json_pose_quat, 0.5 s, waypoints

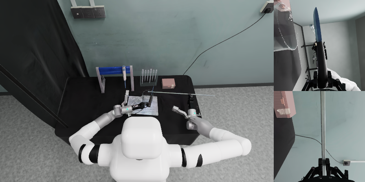R 510 -390 173, 100 -4 0, 0 -1 100, 8. L 416 -64 180, 27 -96 2, -11 -1 99, 23. Camera -136 5 1222, 54 2 -84, 3 -100 0
{"right": {"position": [0.510, -0.390, 0.173], "rotation": [0.509, 0.512, 0.486, 0.493], "gripper": 0.008}, "left": {"position": [0.416, -0.064, 0.180], "rotation": [0.700, 0.698, 0.060, 0.136], "gripper": 0.023}}

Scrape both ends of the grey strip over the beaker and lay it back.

{"right": {"gripper": 0.000}, "left": {"position": [0.417, -0.034, 0.177], "rotation": [0.699, 0.700, 0.062, 0.136], "gripper": 0.013}}
